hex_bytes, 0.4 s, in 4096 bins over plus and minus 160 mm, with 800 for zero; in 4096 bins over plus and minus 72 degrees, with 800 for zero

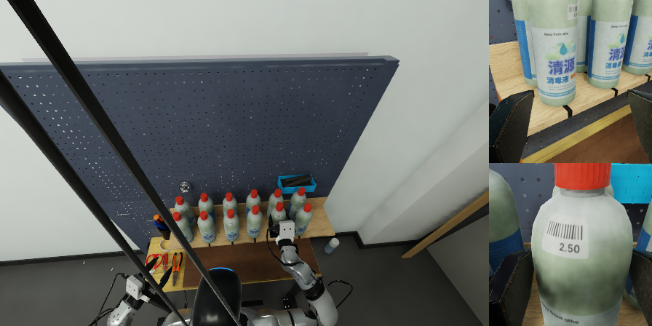R 143 685 373, -8 6 99, 100 -1 8, 58. L -280 729 207, 47 0 88, 88 -1 -47, 62. Camera 1145, 1 72 70, 100 -1 0

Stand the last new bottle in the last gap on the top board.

7F57FA8028037FE7FDC898008008008008008003CC
